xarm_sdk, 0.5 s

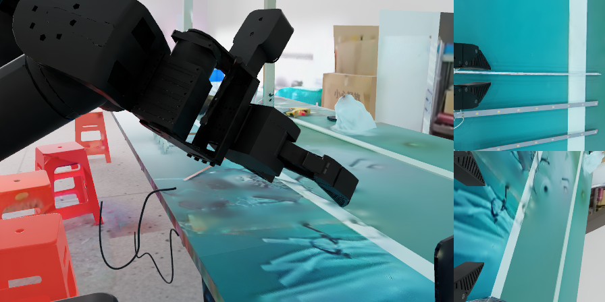R 366 -451 154, 74 30 -60, 37 -93 -1, 108. L 387 545 26, 27 -5 -96, -1 -100 5, 20. Camera 85 -878 340, 34 91 -26, 94 -35 0
right.set_servo_cartesian([366.2, -450.9, 153.6, -179.1, -52.8, 21.2])
right.set_gripper_position(850)
left.set_servo_cartesian([387.1, 544.5, 25.8, 177.3, -15.9, 0.0])
left.set_gripper_position(158)

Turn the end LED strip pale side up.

left.set_servo_cartesian([387.1, 551.1, 22.9, 155.9, -14.5, 7.4])
left.set_gripper_position(160)
